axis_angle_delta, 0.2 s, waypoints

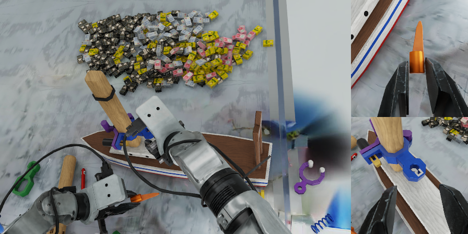R 349 18 125, 54 59 -60, 73 -69 -2, 43. L 238 70 53, 41 -58 -71, -90 -40 -19, 15. Camera 0 -198 717, 53 25 -81, 14 -97 -21

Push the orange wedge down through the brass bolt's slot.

right position: 0.2 -0.5 0.2; rotation: 0.62 -0.52 0.58 10.9; gripper: 4.4
left position: 0.8 0.0 2.4; rotation: 0.36 -0.59 -0.72 11.8; gripper: 0.0
